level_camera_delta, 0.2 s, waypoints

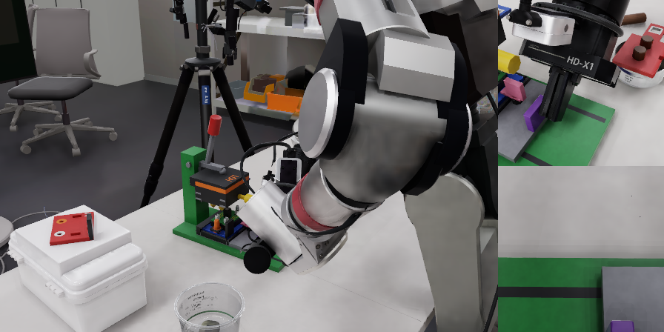R 51 548 932, -41 64 -65, -84 1 54, 0. L 69 431 777, 8 42 90, 100 0 -9, 61. Camera 590, 0 39 92, 100 0 0

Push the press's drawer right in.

R496499502499501501501 L499500500500500500501
